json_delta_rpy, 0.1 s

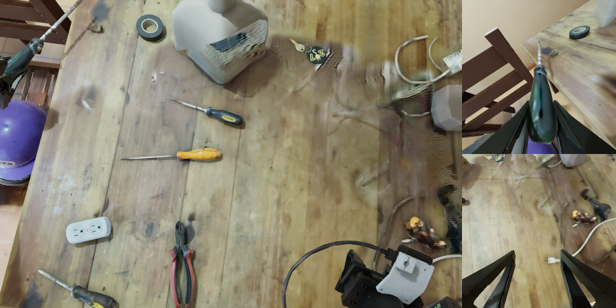R 337 -442 172, 58 -16 -80, -27 -96 0, 67. L 673 351 75, 85 -28 -45, -45 -84 -31, 36. Camera 385 -163 744, 21 -1 -98, 11 -99 4

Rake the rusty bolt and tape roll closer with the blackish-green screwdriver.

{"left": {"position": {"x": 1.3, "y": -0.3, "z": -7.4}, "rotation": {"roll": 0.3, "pitch": 0.8, "yaw": -0.2}, "grip": 0.00}}
